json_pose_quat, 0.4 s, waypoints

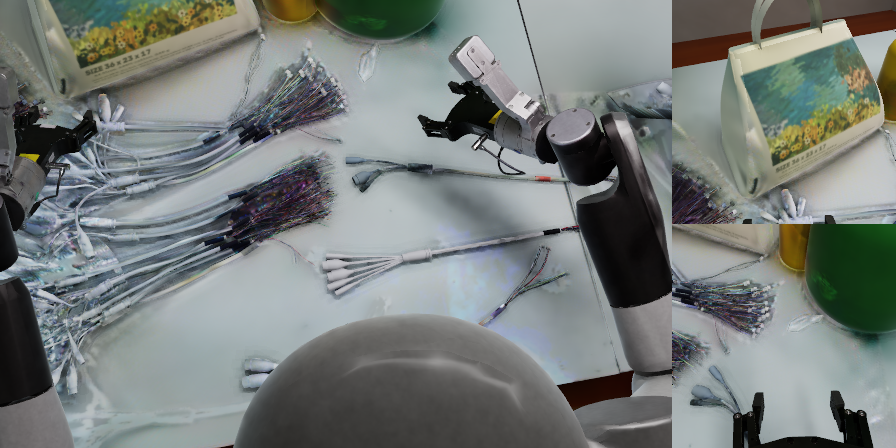R 504 -215 128, 62 43 -66, 60 -80 5, 63. L 570 334 170, 79 -19 -58, -26 -97 -4, 69. Camera 108 23 1088, 25 -5 -97, -19 -98 0
{"right": {"position": [0.504, -0.215, 0.128], "rotation": [0.110, -0.860, -0.300, -0.398], "gripper": 0.063}, "left": {"position": [0.570, 0.334, 0.170], "rotation": [0.043, 0.880, -0.125, 0.456], "gripper": 0.069}}

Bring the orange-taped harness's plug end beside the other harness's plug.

{"right": {"position": [0.466, -0.195, 0.114], "rotation": [0.134, -0.828, -0.487, -0.244], "gripper": 0.055}}
